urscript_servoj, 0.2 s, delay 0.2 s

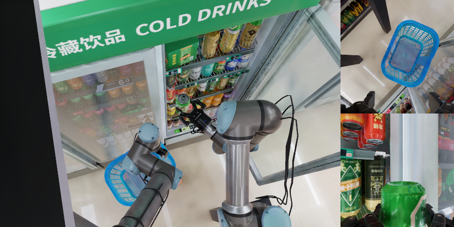R joints 76 -30 122 -272 -46 0, 605 -128 97, 87 50 -1, -50 87 0, 67. L joints 45 -76 121 -135 -90 3, 435 64 46, 0 0 -100, 74 67 0, 87. Camera 160 63 1302, 32 -10 -94, -28 -96 0
servoj([1.3274, -0.5184, 2.1370, -4.7518, -0.8096, 0.0006]) # right
rq_move(61) # right
servoj([0.7929, -1.3219, 2.1133, -2.3606, -1.5738, 0.0599]) # left
rq_move(2) # left

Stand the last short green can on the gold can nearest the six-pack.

servoj([1.3242, -0.9429, 2.2012, -4.3929, -1.1147, 0.0034]) # right
rq_move(123) # right
servoj([0.7990, -1.3908, 2.2490, -2.4275, -1.5736, 0.0660]) # left
rq_move(1) # left
